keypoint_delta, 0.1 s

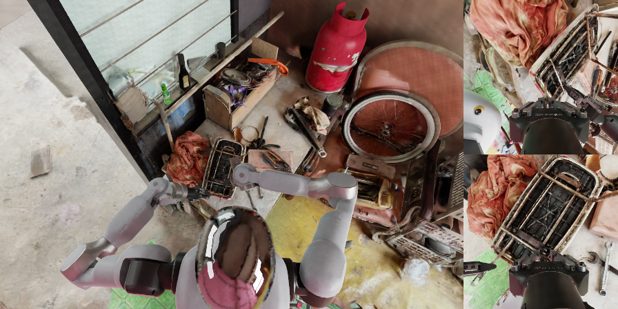R -2 1246 561, -20 93 29, 94 10 34, 22. L -94 1222 495, 59 76 27, 58 -64 51, 8. Camera 1323, 1 86 50, 100 -1 0

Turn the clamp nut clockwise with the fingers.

R500502500521502508480498494 L500500500495506496504496504
